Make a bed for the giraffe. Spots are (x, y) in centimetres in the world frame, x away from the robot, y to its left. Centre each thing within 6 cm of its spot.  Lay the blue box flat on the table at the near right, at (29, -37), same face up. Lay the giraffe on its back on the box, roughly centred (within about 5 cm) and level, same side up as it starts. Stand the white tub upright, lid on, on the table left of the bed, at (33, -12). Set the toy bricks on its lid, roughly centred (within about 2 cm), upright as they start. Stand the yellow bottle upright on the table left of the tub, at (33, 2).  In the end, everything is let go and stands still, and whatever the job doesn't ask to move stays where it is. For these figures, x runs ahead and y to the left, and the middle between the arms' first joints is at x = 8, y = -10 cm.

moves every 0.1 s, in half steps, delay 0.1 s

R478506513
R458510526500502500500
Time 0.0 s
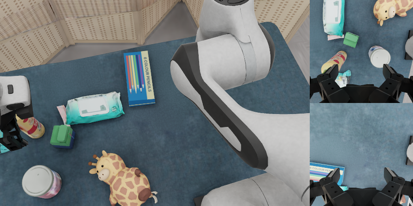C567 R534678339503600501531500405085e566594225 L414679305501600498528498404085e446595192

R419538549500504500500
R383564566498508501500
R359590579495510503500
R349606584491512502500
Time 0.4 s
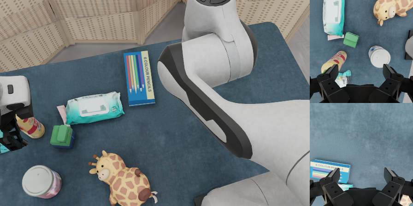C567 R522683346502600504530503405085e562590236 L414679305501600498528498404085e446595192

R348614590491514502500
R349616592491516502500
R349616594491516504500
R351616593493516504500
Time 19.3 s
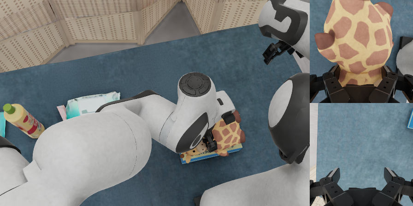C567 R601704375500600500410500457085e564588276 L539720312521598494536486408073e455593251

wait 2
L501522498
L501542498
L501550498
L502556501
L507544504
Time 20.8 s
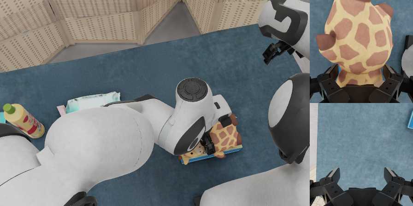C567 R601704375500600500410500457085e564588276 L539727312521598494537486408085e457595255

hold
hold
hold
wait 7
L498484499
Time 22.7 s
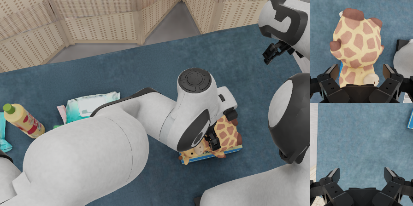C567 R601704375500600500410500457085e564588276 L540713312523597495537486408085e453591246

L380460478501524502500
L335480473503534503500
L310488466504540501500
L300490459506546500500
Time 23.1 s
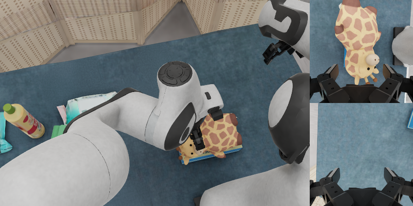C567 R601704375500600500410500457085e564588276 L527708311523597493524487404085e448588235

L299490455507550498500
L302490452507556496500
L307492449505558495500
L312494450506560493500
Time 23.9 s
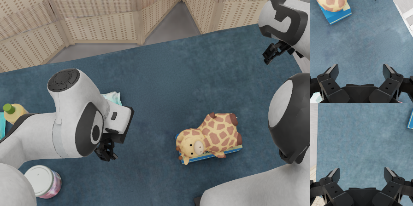C567 R601704375500600500410500457085e564588276 L471710302524596486469494405085e434588212

L315506455502562494500
L315508455500560494500
L317512456500560494500
L317516456497556495500
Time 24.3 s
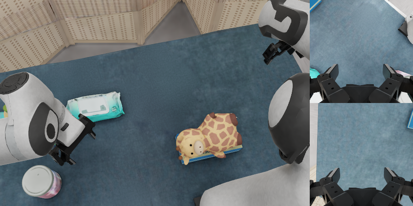C567 R601704375500600500410500457085e564588276 L444712298523595481441498419085e430589208

L319522458495554495500
L324534460493550496500
L329542465490546497500
L362548476489536501500
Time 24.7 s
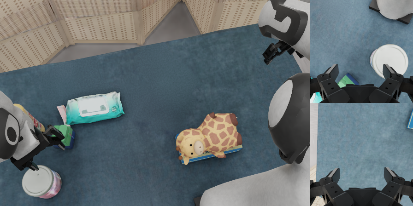C567 R601704375500600500410500457085e564588276 L419716292522595478422503437085e428589210

L394552484491526504500
L433540495491518504500
L457524497492512506500
L469510500492508506500
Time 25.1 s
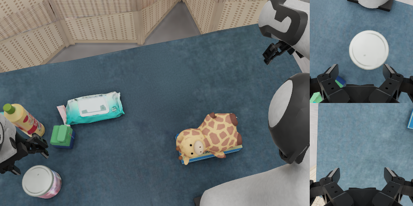C567 R601704375500600500410500457085e564588276 L407723289521594474416503447085e427588219

L473502501495506505500
L475498502497504505500
L477496500497504505500
L480498499497502505500
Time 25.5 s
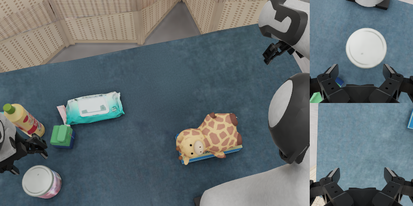C567 R601704375500600500410500457085e564588276 L405724290519594472414502448085e427587222

L486498496
L493500496
L497498495
L501498496
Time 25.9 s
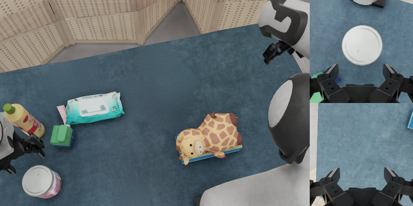C567 R601704375500600500410500457085e564588276 L403724290517594471414500449085e427587223

L503498497
L502498499
hold
hold
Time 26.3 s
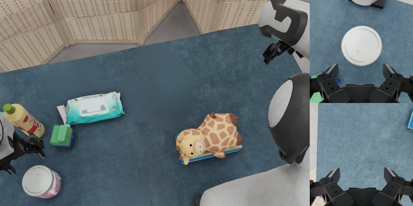C567 R601704375500600500410500457085e564588276 L403724290517594471414500449085e427587223

hold
L501520498
L501542496
L502564494
L504582493
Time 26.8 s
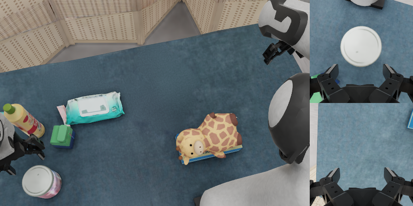C567 R601704375500600500410500457085e564588276 L403725289517594470414499449085e427587225

L510582484
L516576479
L520554478
L522534481505500495500
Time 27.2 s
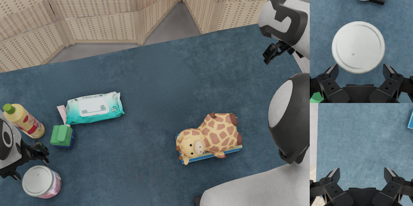C567 R601704375500600500410500457085e564588276 L403736285516593468414497449085e427588234

L523518485507500496500
L523510485509500496500
L523508485509500496500
L524504481509500496500
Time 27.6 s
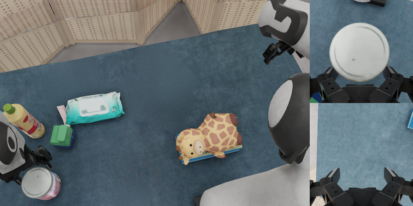C567 R601704375500600500410500457085e564588276 L405738283516593466414497449085e427588235

L524502479511500499500
L524500479511500499500
L521500483511500499460
L518498486511498499460
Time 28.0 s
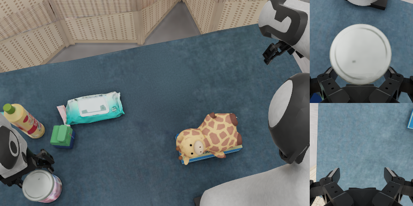C567 R601704375500600500410500457085e564588276 L407738280517593466414497450084e427588234

L515500491510498501460
L512502493508498500460
L509502496508498500460
L509502496508498500460
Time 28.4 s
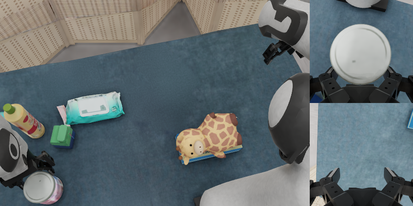C567 R601704375500600500410500457085e564588276 L408738279517593467413498450081e427587231

L509502496508498500490
L509502498508498500490
L509502498506498500490
L507502498
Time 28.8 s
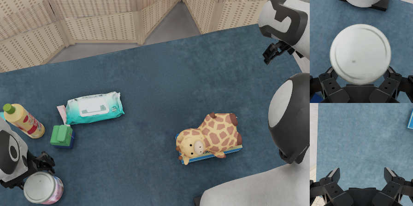C567 R601704375500600500410500457085e564588276 L408738279517593469414499450081e427587230

L507502498
L505504497
L503504497
L503504497
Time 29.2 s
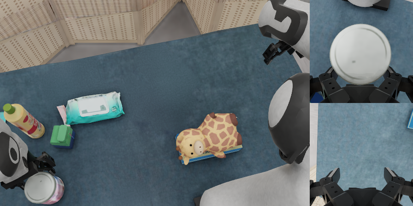C567 R601704375500600500410500457085e564588276 L408738279518594470414500449081e427587228

L503504497
L503504497
L502504499
L506480500
L510458501
L547448517
L582444534
L617450550
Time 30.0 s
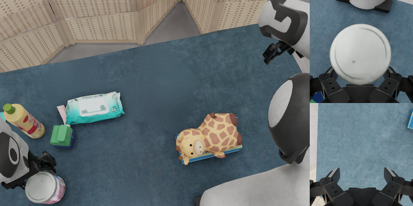C567 R601704375500600500410500457085e564588276 L411735280517594471414500449081e427587225

L644460559
L655470562
L655476562
L652480565
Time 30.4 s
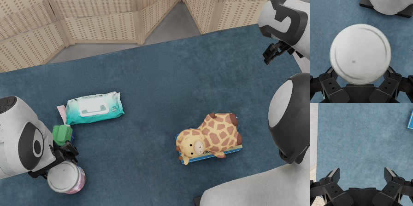C567 R601704375500600500410500457085e564588276 L433730288517595473414501449081e430587222

L651482571
L650490575494500498490
L653496578494500500490
L655504580494500500490
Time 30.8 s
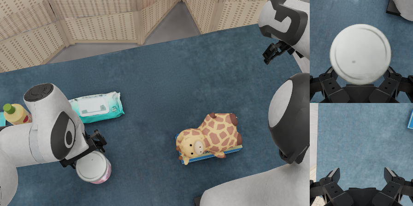C567 R601704375500600500410500457085e564588276 L451727295517595473414501449081e432587226

L658510583494500500490
L642518575492500500490
L627526567492500498490
L588524550492500498490
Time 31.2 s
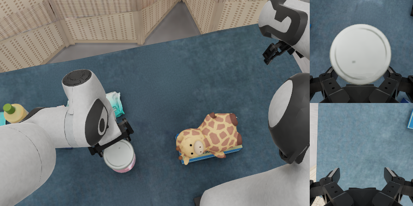C567 R601704375500600500410500457085e564588276 L471727304516595473414501449081e438587236

L557520534494498498490
L535512524
L526506517
L527500515
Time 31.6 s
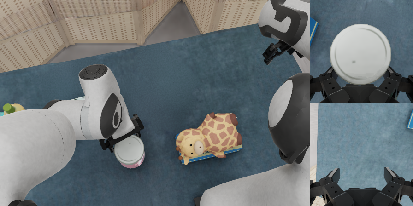C567 R601704375500600500410500457085e564588276 L477730308516595472414499449081e442589243

L527498513
L524500511
L517502505
L510502501
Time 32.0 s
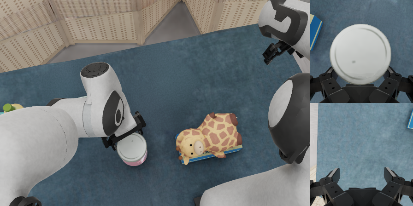C567 R601704375500600500410500457085e564588276 L480730310517595472414500448081e443589245

L503500497
L499498496
L499496496
L499496498
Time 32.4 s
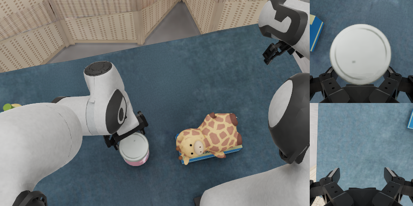C567 R601704375500600500410500457085e564588276 L480731310517594471414500449081e444590246

L499496498
L496496499
L496496499
L498496499
L498496499
L498496499
L498496499
L498496499
L496496499
L496498499
L497498497
hold
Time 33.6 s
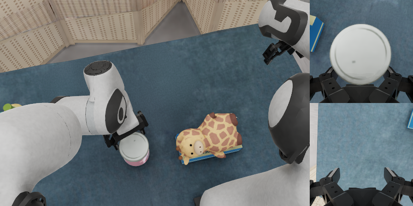C567 R601704375500600500410500457085e564588276 L480730310517594471414500449081e444590246

L497502497
L497502497
L497524497
L495546497
L497554497
L497558503
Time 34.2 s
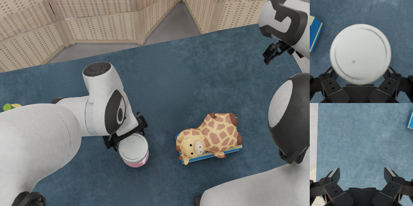C567 R601704375500600500410500457085e564588276 L480731309518594470415499448081e444590246

L500548508
L503536511
L505526512
L505520514
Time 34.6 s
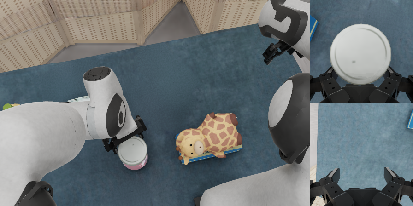C567 R601704375500600500410500457085e564588276 L479736308517594469415499448081e445591249

L505516512502504499514
L504512507
L502506507
L502502507
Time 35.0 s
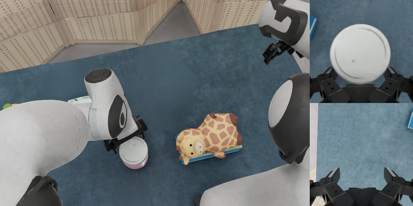C567 R601704375500600500410500457085e564588276 L480738309517594470414500449085e446591251

L501500504
hold
hold
hold
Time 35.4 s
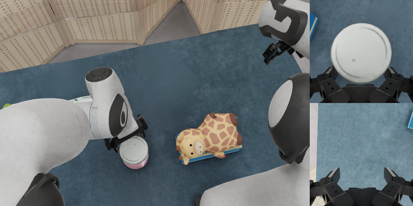C567 R601704375500600500410500457085e564588276 L480738310517594471414500449085e446591251

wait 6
L491478512
L483456526
L480428528
L479402525
L467398514503504503500
L458404503505506505500
